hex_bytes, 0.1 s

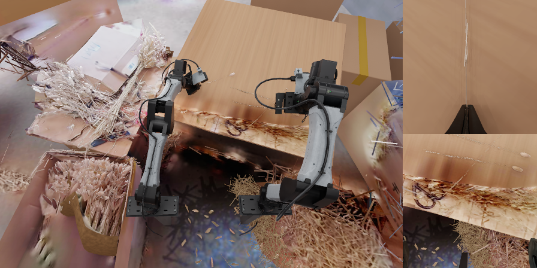R 318 637 457, 1 86 50, 100 0 -2, 98. L -4 942 807, 57 68 47, 40 27 -88, 1. Camera 1455, 1 88 47, 100 -1 0

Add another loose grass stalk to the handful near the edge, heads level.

8008008008008008000008337E27917F77F27FAFFF
